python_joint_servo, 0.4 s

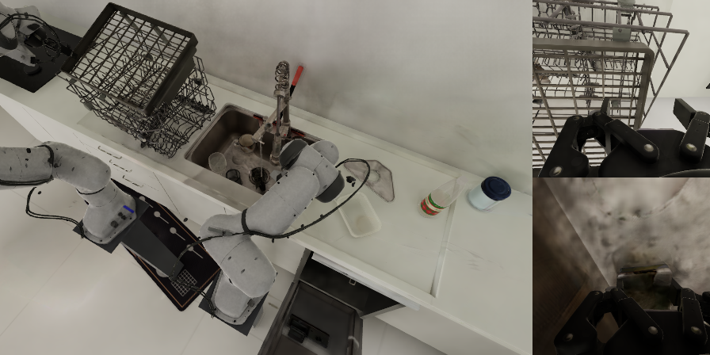R joints -20 70 20 -98 -81 153 88, 576 -274 12, 11 -16 -98, 43 90 -10, 62. L joints 3 -37 42 -136 6 130 41, 352 653 638, 49 2 -87, 0 100 2, 89. Camera -160 -481 1370, 45 24 -86, 47 -88 0
right.servo_j([-0.341, 1.215, 0.357, -1.707, -1.411, 2.670, 1.541])
right.gripper.move(0.062)
left.servo_j([0.058, -0.653, 0.741, -2.374, 0.108, 2.262, 0.708])
left.gripper.move(0.089)

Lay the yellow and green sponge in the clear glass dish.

right.servo_j([-0.544, 1.052, 0.491, -1.895, -1.295, 2.764, 1.406])
right.gripper.move(0.021)
